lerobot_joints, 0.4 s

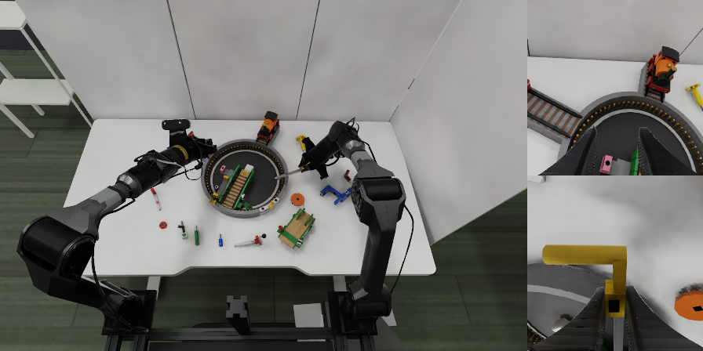R joints 4 125 -94 25 61 56, 440 -191 69, 6 38 -92, -88 -41 -23, 13. L joints -25 90 -60 15 8 -36, 423 125 218, 75 -32 -58, -17 -94 30, 28. Camera -106 -36 939, 51 -2 -86, 1 -100 3
{"right_j1.pos": 4.3, "right_j2.pos": 125.4, "right_j3.pos": -93.8, "right_j4.pos": 25.0, "right_j5.pos": 61.3, "right_j6.pos": 56.4, "right_grip.pos": 13, "left_j1.pos": -24.6, "left_j2.pos": 90.0, "left_j3.pos": -59.7, "left_j4.pos": 15.0, "left_j5.pos": 8.2, "left_j6.pos": -36.1, "left_grip.pos": 28}

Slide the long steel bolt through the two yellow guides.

{"right_j1.pos": 6.0, "right_j2.pos": 125.1, "right_j3.pos": -95.9, "right_j4.pos": 31.2, "right_j5.pos": 60.9, "right_j6.pos": 46.9, "right_grip.pos": 0, "left_j1.pos": -26.6, "left_j2.pos": 100.4, "left_j3.pos": -62.5, "left_j4.pos": 16.6, "left_j5.pos": -4.6, "left_j6.pos": -42.8, "left_grip.pos": 27}
